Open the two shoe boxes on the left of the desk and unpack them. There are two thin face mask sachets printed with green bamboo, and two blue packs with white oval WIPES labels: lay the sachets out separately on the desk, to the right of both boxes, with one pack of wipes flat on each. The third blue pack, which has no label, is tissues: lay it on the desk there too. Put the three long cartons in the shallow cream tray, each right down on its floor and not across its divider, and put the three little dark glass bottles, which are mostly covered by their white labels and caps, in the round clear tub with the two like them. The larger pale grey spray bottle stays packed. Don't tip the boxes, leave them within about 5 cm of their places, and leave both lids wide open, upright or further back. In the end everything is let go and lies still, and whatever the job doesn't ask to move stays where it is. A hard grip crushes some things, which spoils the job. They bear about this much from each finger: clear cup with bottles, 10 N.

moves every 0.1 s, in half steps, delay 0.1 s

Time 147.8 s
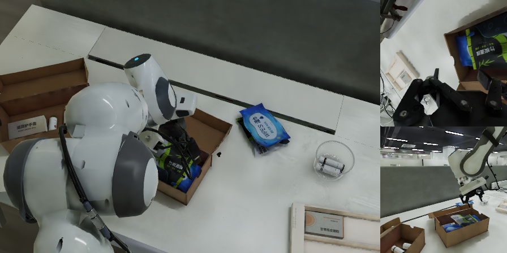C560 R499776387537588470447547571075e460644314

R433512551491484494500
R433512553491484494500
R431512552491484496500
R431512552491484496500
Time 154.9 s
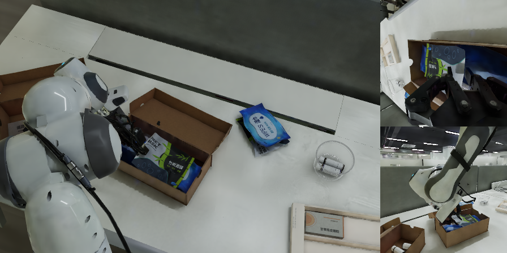C560 R466792398554577465433564538027e444663331

R517508514507498495500
R513508515507498495500
R513508515507496495500
R513506515505496495500
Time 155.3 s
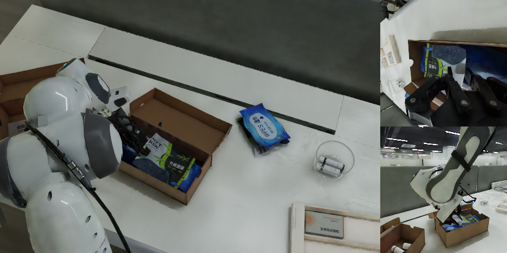C560 R466793398554577465433564538027e444663331

R511506515505498495500
R510506512505498497500
R506506510
R503506505
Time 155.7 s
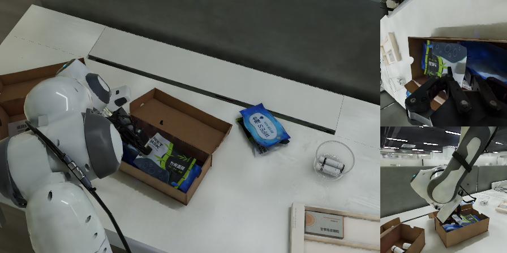C560 R468793400556577468434564539027e444663331

R500506502
R496506501
R496504501
R498504502
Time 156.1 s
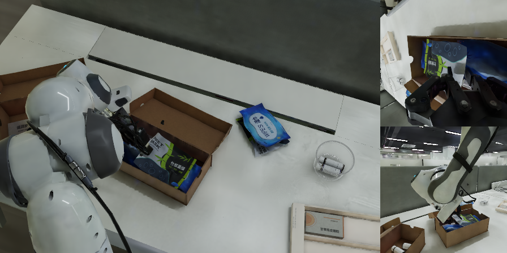C560 R468793400556577468434564539027e445663331

hold
hold
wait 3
R500498502500500500472
R500498502500500500472
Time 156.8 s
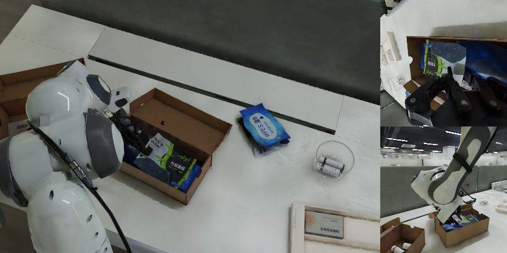C560 R468794399556577468434564539026e445663331

R500498502500500500475
R500498502500500500485
R498500502500500500487
R498500502500500500488
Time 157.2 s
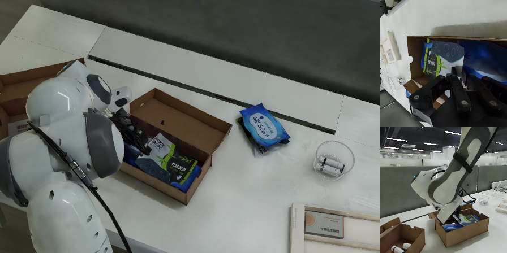C560 R468793400556577468434564539011e445663331

R498500502500500500488
R498500502500500500489
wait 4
R500486502
R500470502
R501454504
R502442502
R500434500497500497490
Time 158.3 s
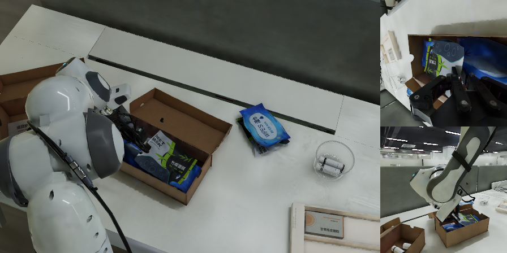C560 R468790401556577468434564540010e445663331

R498430500493500494490
R496428501487498485490
R494430501482496478492
R489436504478496470493
